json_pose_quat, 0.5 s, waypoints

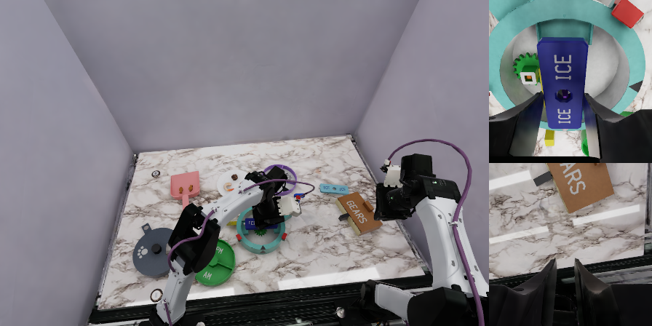R 220 -372 204, 41 -8 -91, -17 -98 0, 20. L 298 -13 77, -1 -24 -97, -100 4 1, 44. Camera -100 73 882, 65 -4 -76, -9 -100 -2
{"right": {"position": [0.220, -0.372, 0.204], "rotation": [0.020, 0.973, -0.085, 0.212], "gripper": 0.020}, "left": {"position": [0.298, -0.013, 0.077], "rotation": [0.091, 0.689, -0.714, 0.084], "gripper": 0.044}}

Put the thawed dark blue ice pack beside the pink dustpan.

{"right": {"position": [0.219, -0.372, 0.203], "rotation": [0.021, 0.974, -0.081, 0.212]}, "left": {"position": [0.334, 0.054, 0.117], "rotation": [0.095, 0.685, -0.716, 0.092], "gripper": 0.031}}
